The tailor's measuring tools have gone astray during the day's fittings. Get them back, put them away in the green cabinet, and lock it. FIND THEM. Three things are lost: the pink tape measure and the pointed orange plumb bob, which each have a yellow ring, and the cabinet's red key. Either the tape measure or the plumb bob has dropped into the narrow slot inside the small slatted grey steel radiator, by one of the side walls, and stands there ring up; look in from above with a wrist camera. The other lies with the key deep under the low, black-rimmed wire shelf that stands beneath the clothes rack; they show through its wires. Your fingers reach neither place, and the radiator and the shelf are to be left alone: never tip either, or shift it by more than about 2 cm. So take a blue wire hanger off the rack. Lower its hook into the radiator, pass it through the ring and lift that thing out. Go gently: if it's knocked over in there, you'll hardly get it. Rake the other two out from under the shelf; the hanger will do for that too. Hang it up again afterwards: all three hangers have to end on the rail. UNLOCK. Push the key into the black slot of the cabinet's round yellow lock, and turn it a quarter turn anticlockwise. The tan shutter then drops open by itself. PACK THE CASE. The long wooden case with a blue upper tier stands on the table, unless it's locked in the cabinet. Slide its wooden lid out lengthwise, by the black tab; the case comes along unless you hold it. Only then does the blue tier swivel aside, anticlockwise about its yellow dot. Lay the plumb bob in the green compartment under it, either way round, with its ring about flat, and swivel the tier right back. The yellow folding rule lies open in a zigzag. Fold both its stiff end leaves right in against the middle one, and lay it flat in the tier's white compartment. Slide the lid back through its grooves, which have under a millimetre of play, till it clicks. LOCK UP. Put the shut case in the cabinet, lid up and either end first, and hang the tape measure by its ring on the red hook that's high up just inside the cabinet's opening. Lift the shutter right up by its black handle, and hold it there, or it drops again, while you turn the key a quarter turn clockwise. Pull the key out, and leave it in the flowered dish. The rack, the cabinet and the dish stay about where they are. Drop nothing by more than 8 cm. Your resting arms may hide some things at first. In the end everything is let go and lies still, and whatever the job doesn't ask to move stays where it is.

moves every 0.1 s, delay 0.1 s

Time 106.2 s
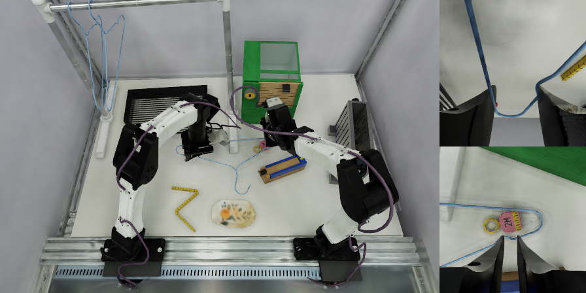C560 R533727387484574565597500524014 L462731377490599493518495402051

R503467486 L503477502
R504478487497500499500 L502480501
R504490487496500499500 L502485500
R505499488496500498500 L502488499
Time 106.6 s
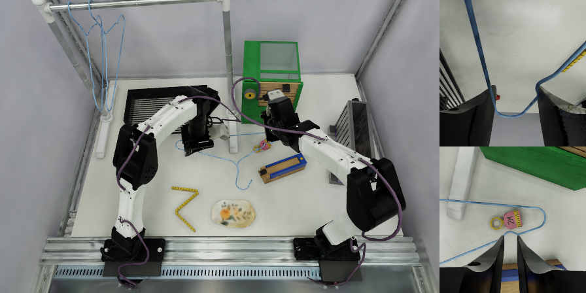C560 R533716386483572567597500524014 L463725378490599495518496402051

R505502490496500499500 L502489500
R504500492 L503491501
R503499493 L503494501
R503498494 L503498501
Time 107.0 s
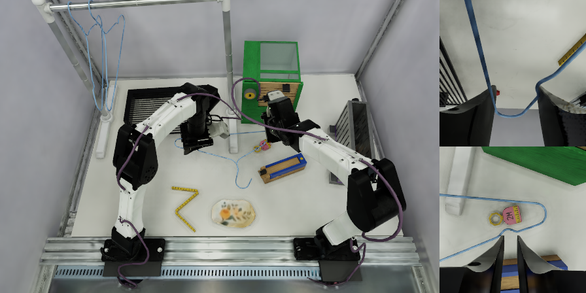C560 R533717385484574565597500524014 L462721378490599494518496402051

R502498496 L503500501
R501499498 L504500502
L504501502
R500502499 L503502501
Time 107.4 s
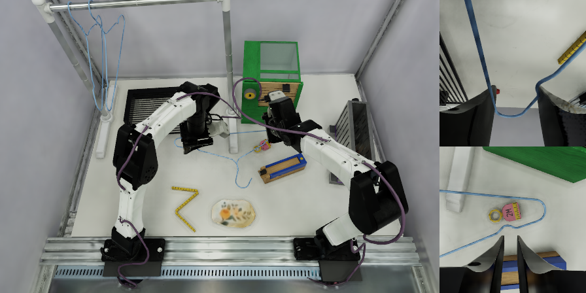C560 R534715383484575565597500524014 L462720378490599494518496402051

R500503499 L501504500
R500502500 L501505500
R500502500 L500504500
R500502500 L500504500
R499502499
